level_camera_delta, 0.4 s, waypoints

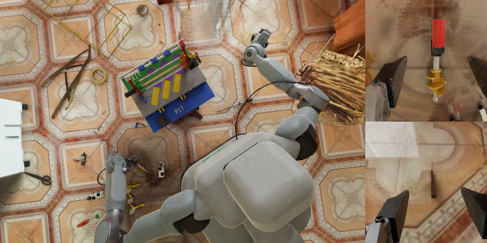R 460 1379 565, 37 73 57, 84 0 -54, 57. L -298 1478 -177, 9 99 -8, 62 1 79, 64. Camera 1533, 0 100 5, 100 0 0

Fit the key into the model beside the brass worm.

R510615512500500500501 L500500500500500500499
